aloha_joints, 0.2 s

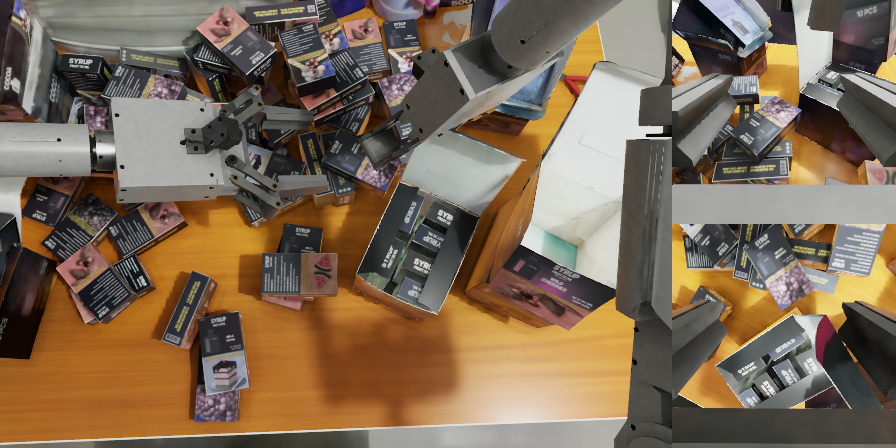R joints 156 -96 -62 -56 -10 109 -24, 596 -179 198, 10 19 -98, 48 -87 -12, 72. L joints -6 89 87 -50 84 58 131, 592 -74 187, 16 -90 -40, -98 -18 1, 65. Camera 353 -82 728, 28 -3 -96, -2 -100 2
[-0.106, 1.559, 1.525, -0.874, 1.462, 1.008, 2.279, 0.88, 2.716, -1.677, -1.078, -0.980, -0.182, 1.898, -0.412, 0.97]

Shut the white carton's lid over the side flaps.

[-0.106, 1.559, 1.525, -0.874, 1.462, 1.008, 2.279, 0.90, 2.729, -1.677, -1.148, -0.956, -0.162, 1.924, -0.367, 0.99]
